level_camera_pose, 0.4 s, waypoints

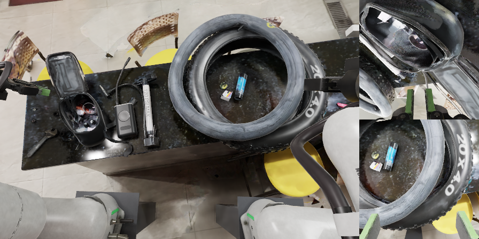R 358 527 272, 2 89 46, 100 -2 -1, 91. L -490 726 356, 63 77 10, -69 50 52, 18. Camera 923, -2 95 32, 100 2 0
R590632318502589546600498499091 L377681339563577510431550552018

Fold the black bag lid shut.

L357689358586547520450583523018
